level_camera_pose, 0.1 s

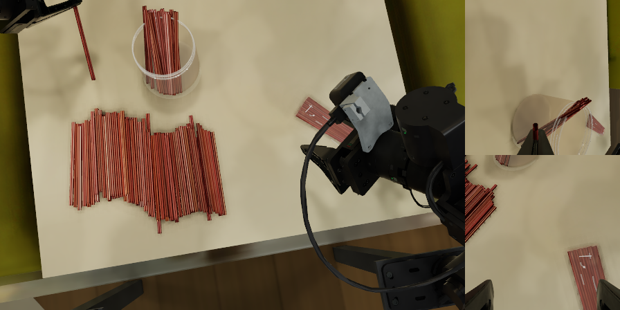R 126 630 129, -60 70 40, 67 16 72, 70. L -218 595 306, 67 67 32, 70 -71 0, 1. Camera 729, 0 99 16, 100 0 0
R531658282440570540567516572070 L446649327567567532570429500001

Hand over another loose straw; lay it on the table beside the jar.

R549663278446577534558505581070 L443660327573567515567426510000
